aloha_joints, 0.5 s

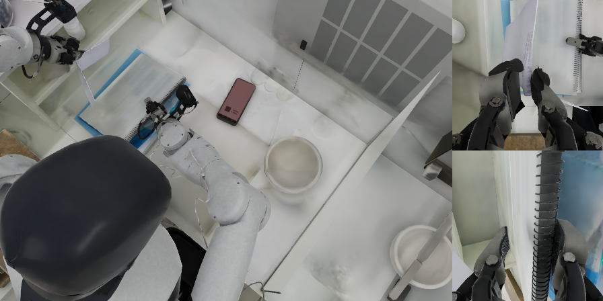R joints -170 109 136 -68 106 -8 -9, 399 310 77, 30 82 -48, 1 -51 -86, 44. L joints 65 77 -50 -127 -54 -23 -22, 329 439 339, 58 0 -81, 0 -100 0, 8. Camera 133 -208 1200, 25 20 -95, 62 -78 0
[1.142, 1.337, -0.870, -2.216, -0.948, -0.403, -0.382, 0.07, -2.964, 1.904, 2.369, -1.195, 1.849, -0.148, -0.152, 0.37]

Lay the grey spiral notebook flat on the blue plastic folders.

[1.142, 1.337, -0.870, -2.216, -0.948, -0.403, -0.382, 0.00, -2.907, 1.954, 2.342, -1.189, 1.886, 0.031, -0.145, 0.40]
